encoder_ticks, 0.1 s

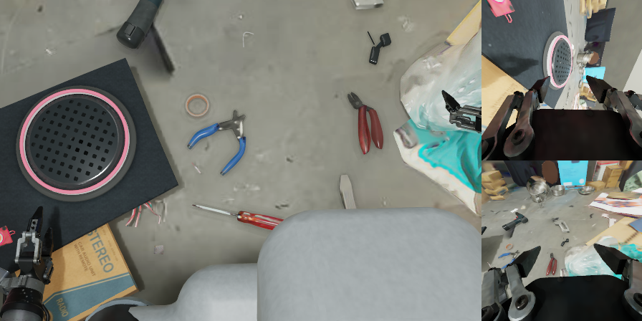R joints -105 42 55 126 49 -34 -5, 419 -332 365, 78 22 -59, 26 -97 -1, 101. L joints 134 -71 -61 -109 -119 21 18, 207 444 267, 91 -3 -42, 42 -2 91, 70. Camera 51 86 1373, 23 -1 -97, -3 -100 0
853,2531,2677,3482,2602,1666,1991,101,3571,1241,1352,805,698,2284,2248,70

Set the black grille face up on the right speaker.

done
